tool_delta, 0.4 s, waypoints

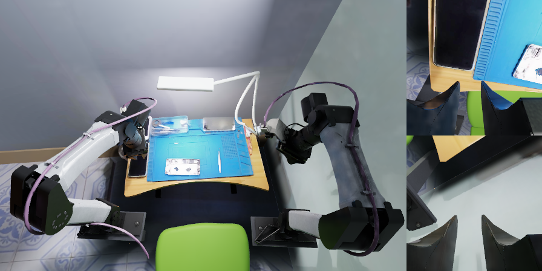R 302 663 299, -24 97 9, 41 1 91, 27. L -232 739 340, -9 97 24, 97 3 23, 24. Camera 845, 1 87 50, 100 -1 0

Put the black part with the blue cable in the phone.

R500500500500500500501 L502473490492493520501
